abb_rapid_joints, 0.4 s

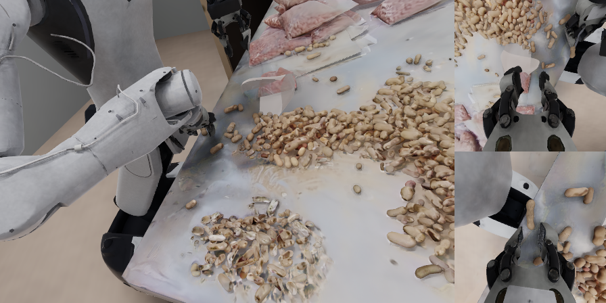R joints -60 -39 21 -124 -58 -46 48, 138 -35 30, -26 53 -81, 90 43 0, 32. L joints 28 -35 -22 -138 24 -2 -73, 265 84 184, 14 -37 -92, -97 -22 -6, 33. Camera 507 -574 476, -39 65 -65, 92 24 -31
T_ROB_R: MoveAbsJ [-59.7,-39.2,20.7,-124.1,-58.0,-45.8,48.2], vmax, fine, tool0;
T_ROB_R: g_MoveTo 32.0;
T_ROB_L: MoveAbsJ [28.3,-34.5,-21.8,-137.8,24.2,-2.0,-73.4], vmax, fine, tool0;
T_ROB_L: g_MoveTo 33.1;

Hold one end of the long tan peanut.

T_ROB_R: MoveAbsJ [-57.8,-40.5,17.1,-122.4,-60.0,-44.3,46.5], vmax, fine, tool0;
T_ROB_R: g_MoveTo 31.2;
T_ROB_L: MoveAbsJ [25.0,-33.8,-18.7,-137.8,23.3,-1.4,-71.7], vmax, fine, tool0;
T_ROB_L: g_MoveTo 32.9;
